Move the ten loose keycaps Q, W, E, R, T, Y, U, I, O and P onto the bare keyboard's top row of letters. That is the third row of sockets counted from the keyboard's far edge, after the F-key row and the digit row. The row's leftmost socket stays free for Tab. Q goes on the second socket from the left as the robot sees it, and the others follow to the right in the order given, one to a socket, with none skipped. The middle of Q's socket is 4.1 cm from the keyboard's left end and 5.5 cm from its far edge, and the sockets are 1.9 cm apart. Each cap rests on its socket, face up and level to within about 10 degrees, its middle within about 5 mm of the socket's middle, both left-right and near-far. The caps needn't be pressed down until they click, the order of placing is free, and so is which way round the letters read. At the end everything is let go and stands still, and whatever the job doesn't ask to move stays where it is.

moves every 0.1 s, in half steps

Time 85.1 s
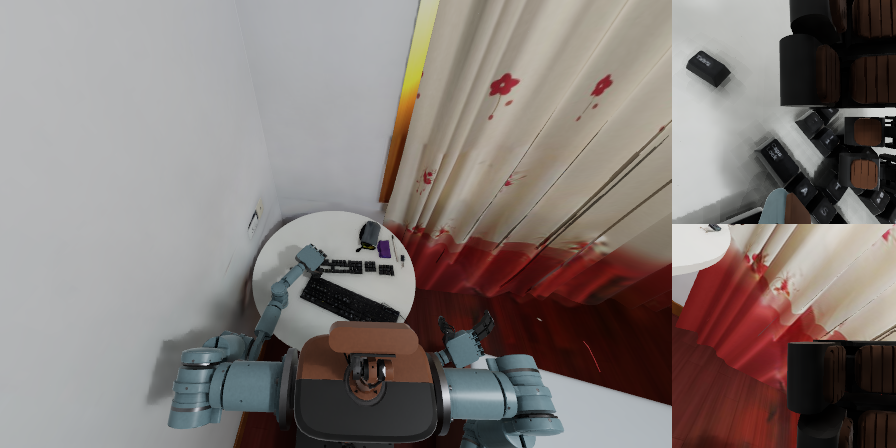C550 R622757347501562578400502499144e616753270 L478785425472596504524503597038e430745318

hold
hold
L496500500
L490500502
L484502502
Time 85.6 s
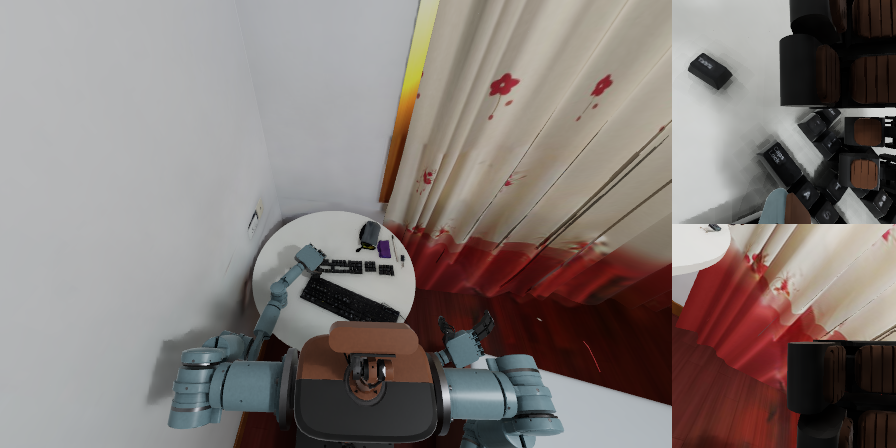C550 R622757347501562578400502499144e616753270 L477785425473596503524503597038e429745318

L480502500
L482500501
L485500500
L491502501
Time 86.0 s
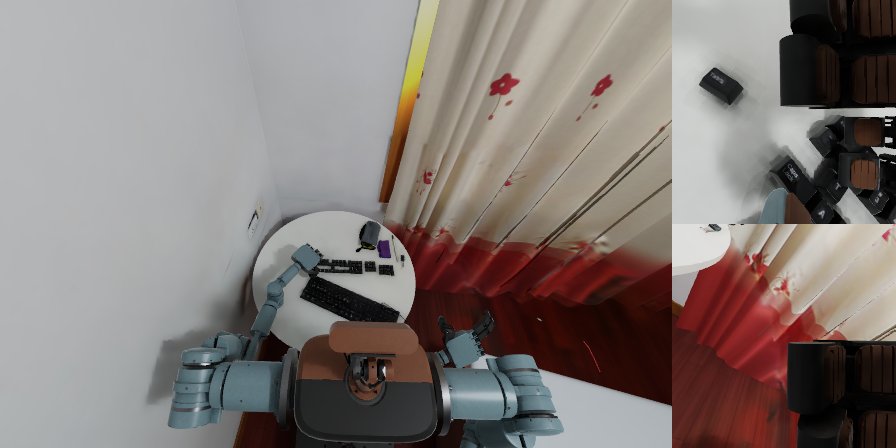C550 R622757347501562578400502499144e616753270 L474785425473596503524503597038e427746318

hold
hold
hold
L498500499
L494500499
